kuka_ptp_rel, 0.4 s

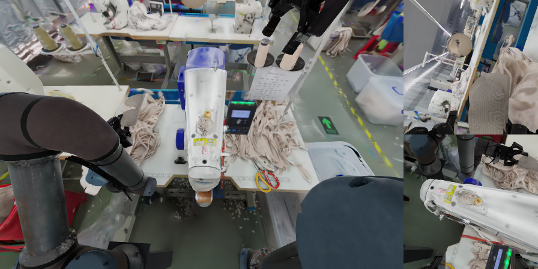R joints 83 -81 40 -40 -71 64, 442 -139 581, -10 33 -94, 95 31 1, 78. L joints 83 -49 139 -264 -80 -106, 566 418 163, 99 7 -11, -8 -27 -96, 51. Camera 79 0 745, 58 4 -81, 5 -100 -2

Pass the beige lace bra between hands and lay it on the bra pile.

R: GRIP(78.2)
L: PTP_REL {A1 -0.82, A2 0.59, A3 2.66, A4 -3.23, A5 0.82, A6 -0.09}
L: GRIP(49.7)
